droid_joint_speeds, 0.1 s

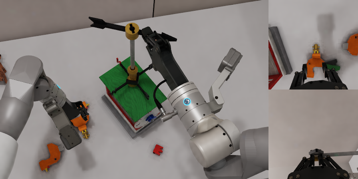R joints 118 33 -132 -118 -134 -42 46, 559 -45 449, 95 32 0, 0 0 -100, 8. L joints -74 20 96 -37 9 -55 -61, 526 152 76, -11 -24 -96, -30 93 -20, 37. Camera 183 39 1065, 39 -6 -92, -15 -99 0

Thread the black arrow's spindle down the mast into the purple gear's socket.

[-0.10, -0.03, -0.01, 0.03, -0.01, -0.01, 0.10, 1.00, 0.00, 0.00, 0.00, 0.00, 0.00, 0.00, 0.00, 0.48]
